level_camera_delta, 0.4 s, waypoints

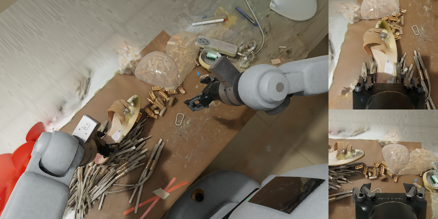R 85 825 322, -40 86 31, 63 0 78, 80. L -164 905 197, 21 92 32, 83 0 -55, 54. Camera 1018, 0 95 31, 100 0 0

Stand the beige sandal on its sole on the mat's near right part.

R480501491498501498499 L603499522500525499460
